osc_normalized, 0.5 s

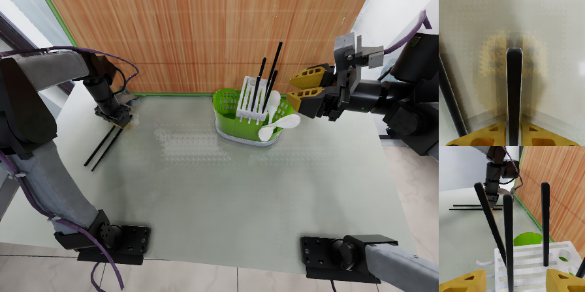R 316 -132 275, 29 94 -17, 95 -30 -1, 34. L 367 392 13, -19 6 -98, -32 -95 1, 6. Camera 58 -1 551, 41 5 -91, 6 -100 -3

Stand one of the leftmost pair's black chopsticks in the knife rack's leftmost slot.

[-0.238, -0.429, 0.007, -0.009, -0.161, -0.401, 0.27, -0.062, -0.276, 0.373, -0.343, -0.147, -0.141, 1.00]
